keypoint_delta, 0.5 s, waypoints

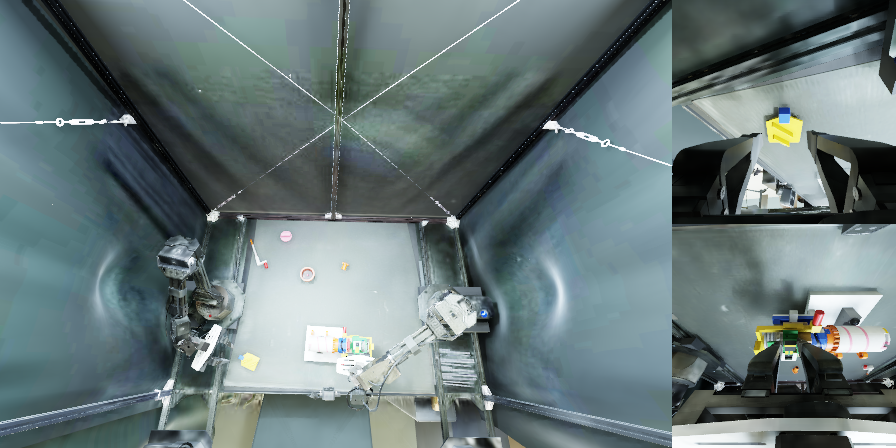R 111 1117 6, 1 96 26, -100 -1 6, 19. L -369 1185 14, 47 87 -18, 36 0 93, 39. Camera 1252, 3 90 43, 100 -3 0

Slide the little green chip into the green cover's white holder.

R500498514487500501513500499 L500499500501501505498501496
